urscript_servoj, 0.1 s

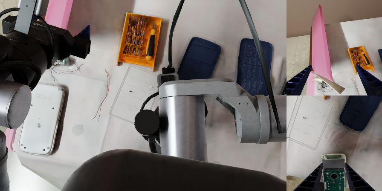R joints -76 -37 81 -118 -58 83 -2, 275 -34 67, 20 4 -98, 24 -97 0, 52. L joints -8 8 8 -137 15 83 93, 441 219 188, 80 -13 -58, -16 -99 0, 103. Camera 127 1 852, 27 4 -96, 16 -99 0
servoj([-1.3294, -0.6387, 1.4084, -2.0667, -1.0126, 1.4475, -0.0369]) # right
rq_move(127) # right
servoj([-0.1404, 0.1482, 0.1340, -2.3881, 0.2632, 1.4422, 1.6270]) # left
rq_move(0) # left

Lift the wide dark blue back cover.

servoj([-1.3285, -0.6382, 1.4051, -2.0643, -1.0122, 1.4475, -0.0379]) # right
rq_move(119) # right
